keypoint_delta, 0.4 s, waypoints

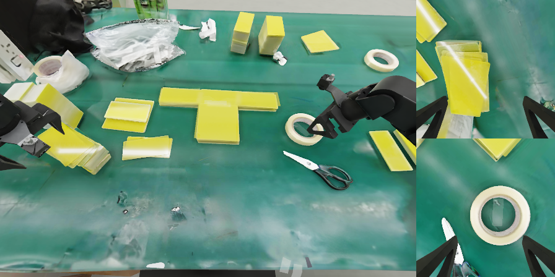R 330 433 305, -23 94 26, 74 0 67, 81. L -369 380 189, 0 100 0, -49 0 -87, 97. Base. Camera 525, 2 87 49, 100 -2 0

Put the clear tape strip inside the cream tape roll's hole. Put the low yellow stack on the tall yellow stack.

R497499490487500485513500511 L501496497496501496502501503
